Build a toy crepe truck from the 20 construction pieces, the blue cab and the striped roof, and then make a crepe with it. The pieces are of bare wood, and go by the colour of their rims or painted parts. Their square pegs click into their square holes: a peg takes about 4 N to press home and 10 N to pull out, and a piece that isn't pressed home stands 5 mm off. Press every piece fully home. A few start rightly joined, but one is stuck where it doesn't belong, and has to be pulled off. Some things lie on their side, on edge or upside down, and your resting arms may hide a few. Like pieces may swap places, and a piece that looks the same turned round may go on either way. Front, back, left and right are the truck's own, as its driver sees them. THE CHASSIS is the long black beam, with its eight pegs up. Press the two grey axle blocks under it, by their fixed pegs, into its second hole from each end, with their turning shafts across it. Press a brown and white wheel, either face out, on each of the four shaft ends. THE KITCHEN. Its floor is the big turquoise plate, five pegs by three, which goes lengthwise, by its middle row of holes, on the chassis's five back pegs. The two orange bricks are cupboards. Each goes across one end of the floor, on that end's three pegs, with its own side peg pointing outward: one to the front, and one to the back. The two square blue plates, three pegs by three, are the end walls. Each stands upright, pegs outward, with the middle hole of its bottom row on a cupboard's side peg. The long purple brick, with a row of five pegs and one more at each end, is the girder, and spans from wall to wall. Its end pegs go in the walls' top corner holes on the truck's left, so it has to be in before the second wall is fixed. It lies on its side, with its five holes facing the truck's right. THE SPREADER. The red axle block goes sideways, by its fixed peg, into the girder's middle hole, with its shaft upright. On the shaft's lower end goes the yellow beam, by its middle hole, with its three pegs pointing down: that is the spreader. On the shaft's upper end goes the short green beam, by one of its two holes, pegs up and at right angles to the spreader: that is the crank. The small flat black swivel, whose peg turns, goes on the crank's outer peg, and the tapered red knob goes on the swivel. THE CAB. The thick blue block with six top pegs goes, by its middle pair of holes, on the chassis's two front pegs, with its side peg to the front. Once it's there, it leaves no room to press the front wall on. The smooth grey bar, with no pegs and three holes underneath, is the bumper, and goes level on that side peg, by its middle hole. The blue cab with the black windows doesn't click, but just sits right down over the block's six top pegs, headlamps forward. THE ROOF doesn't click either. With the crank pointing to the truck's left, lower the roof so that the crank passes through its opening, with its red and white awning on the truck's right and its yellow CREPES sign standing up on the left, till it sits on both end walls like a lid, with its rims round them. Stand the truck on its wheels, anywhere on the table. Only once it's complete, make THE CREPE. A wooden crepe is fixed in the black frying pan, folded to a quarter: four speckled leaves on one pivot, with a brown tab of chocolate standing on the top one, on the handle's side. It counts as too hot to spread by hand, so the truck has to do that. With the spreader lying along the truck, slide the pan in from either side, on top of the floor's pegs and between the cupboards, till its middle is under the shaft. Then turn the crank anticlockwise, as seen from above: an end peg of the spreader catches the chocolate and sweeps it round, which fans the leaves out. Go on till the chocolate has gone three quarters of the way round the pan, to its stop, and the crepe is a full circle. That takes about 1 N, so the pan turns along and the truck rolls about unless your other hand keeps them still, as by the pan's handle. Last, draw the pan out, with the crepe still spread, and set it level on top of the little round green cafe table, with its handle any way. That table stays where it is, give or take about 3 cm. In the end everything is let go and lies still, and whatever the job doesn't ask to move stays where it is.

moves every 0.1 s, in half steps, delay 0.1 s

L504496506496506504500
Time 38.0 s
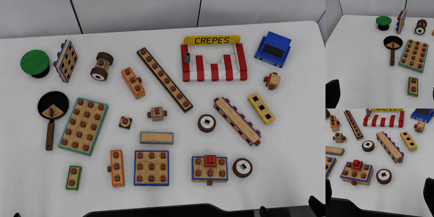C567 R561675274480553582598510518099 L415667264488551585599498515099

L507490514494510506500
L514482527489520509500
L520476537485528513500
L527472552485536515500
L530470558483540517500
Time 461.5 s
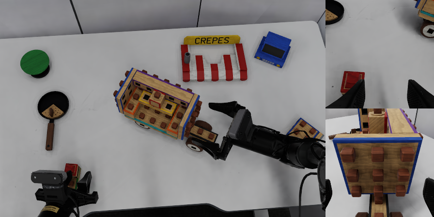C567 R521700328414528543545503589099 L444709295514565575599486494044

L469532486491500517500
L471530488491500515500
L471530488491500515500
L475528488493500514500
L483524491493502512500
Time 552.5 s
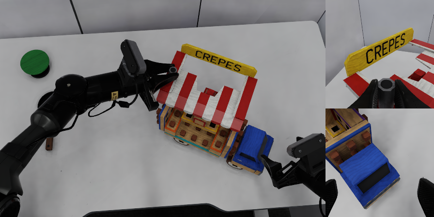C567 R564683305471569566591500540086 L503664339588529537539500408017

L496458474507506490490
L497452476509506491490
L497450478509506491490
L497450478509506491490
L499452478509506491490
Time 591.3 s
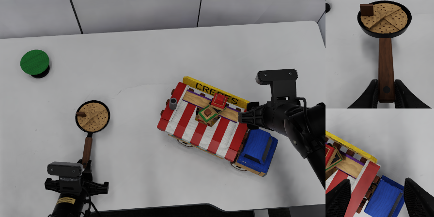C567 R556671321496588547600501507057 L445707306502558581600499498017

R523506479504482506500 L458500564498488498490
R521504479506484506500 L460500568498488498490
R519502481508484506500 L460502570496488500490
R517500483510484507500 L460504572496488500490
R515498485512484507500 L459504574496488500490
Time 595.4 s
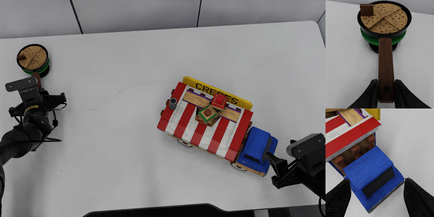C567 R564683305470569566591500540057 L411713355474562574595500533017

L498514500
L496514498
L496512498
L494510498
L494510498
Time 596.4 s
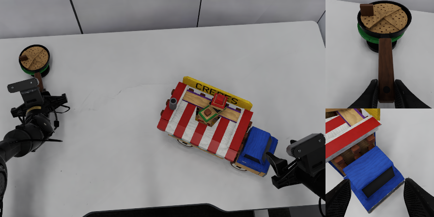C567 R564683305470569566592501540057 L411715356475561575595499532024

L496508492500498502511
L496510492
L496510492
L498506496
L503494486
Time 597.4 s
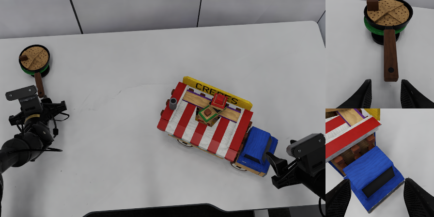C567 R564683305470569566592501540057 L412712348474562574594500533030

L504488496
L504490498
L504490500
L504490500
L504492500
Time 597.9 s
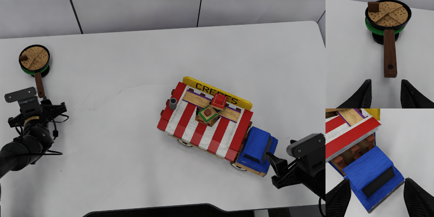C567 R564683305470569566592501540057 L412711348474561574594500533030

L502494500
hold
hold
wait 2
L489492489494504498500
L479484477490506495500
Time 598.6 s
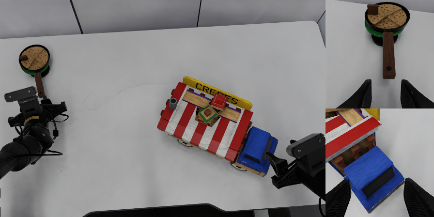C567 R564683305470569566592501540057 L413710347474561575595500532030

L469470454485514491500
L460462435483518489500
L467452416483526487500
L478446404483532489500
L494452405486536493500
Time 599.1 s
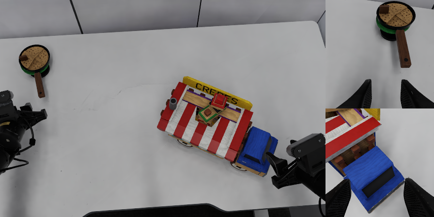C567 R564683305470569566592501540057 L404699335487569572597494523030

L506462410490536495500
L511466419494532498500
L523468421496530496500
L527468422498530496500
L531470420498532500500
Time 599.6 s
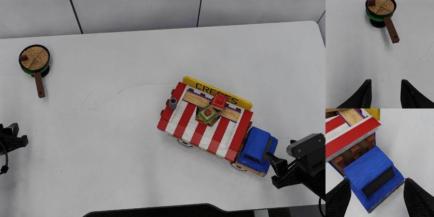C567 R564683305470569566592501540057 L406688316505570571600493500030

L525482445498524500500
L531486446500524502500
L534488442500526502500
L536486438500526504500
L538488444500524502500
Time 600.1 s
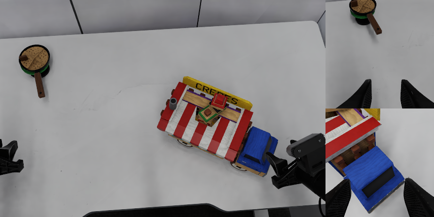C567 R564683305470569566592501540057 L411683305513568572599496485030

L533492454500520502500
L528498462498518502500
L524502467498516500500
L522502473498514500500
L519502477498512500500
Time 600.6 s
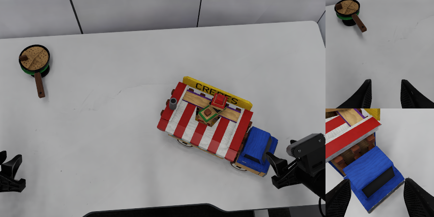C567 R564683305470569566592501540057 L414681299518567572597499477030

L517500479498510500500
L517502481498508500500
L517502481498508498500
L515504483496508498500
L513504487496506498500
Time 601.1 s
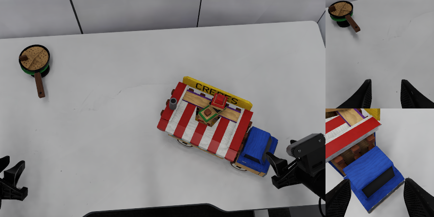C567 R564683305470569566592501540057 L417680296520566572596501472030

L509504491496504498500
L504506492
L504506494496504498500
L506506494496504498500
L506506494
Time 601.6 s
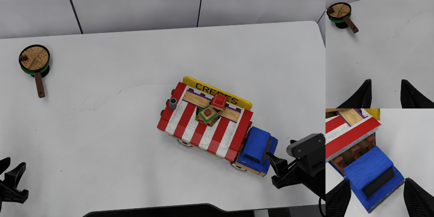C567 R564683305470569566592501540057 L418680295521566572596502471030

L504506496
L502504498
hold
hold
hold
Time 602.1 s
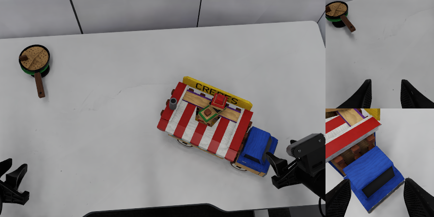C567 R564683305470569566592501540057 L418680295522567571595501470030

hold
hold
hold
hold
hold
hold
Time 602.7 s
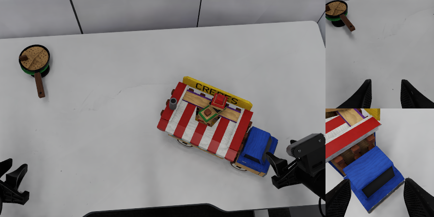C567 R564683305470569566592501540057 L418681295522567571595501470030

hold
hold
hold
hold
hold
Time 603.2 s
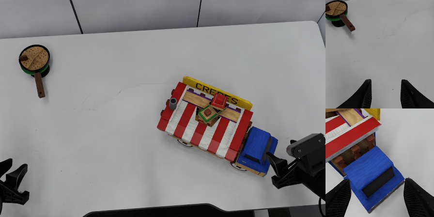C567 R564683305470569566592501540057 L418681295522567571595501470030

hold
hold
hold
hold
hold
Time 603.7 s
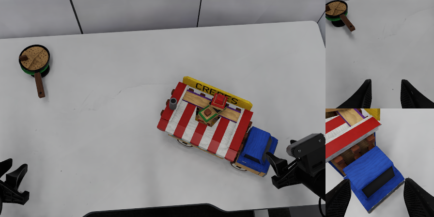C567 R564683305470569566592501540057 L418681295522567571595501470030

done
